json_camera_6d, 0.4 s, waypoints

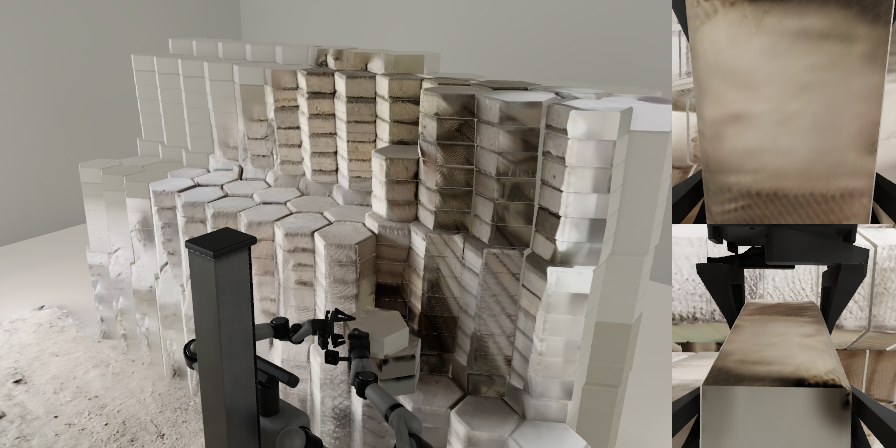R 64 379 2002, -10 -33 94, -1 -94 -34, 75. L 54 353 2076, 100 3 -7, 0 94 35, 74. Base. Camera 1740, 0 -94 -34
{"right": {"position": [0.064, 0.379, 2.002], "rotation": [-0.995, 0.039, -0.093, -0.006, -0.941, -0.337], "gripper": 0.075}, "left": {"position": [0.054, 0.353, 2.076], "rotation": [-0.077, 0.351, -0.933, -0.004, 0.936, 0.352], "gripper": 0.074}, "base": [0.000, 0.000, 0.000]}

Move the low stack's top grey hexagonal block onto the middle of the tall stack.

{"right": {"position": [0.064, 0.380, 2.003], "rotation": [-0.995, 0.039, -0.093, -0.006, -0.941, -0.337], "gripper": 0.032}, "left": {"position": [0.053, 0.351, 2.079], "rotation": [-0.069, 0.352, -0.934, 0.008, 0.936, 0.352], "gripper": 0.032}, "base": [0.000, 0.000, 0.000]}
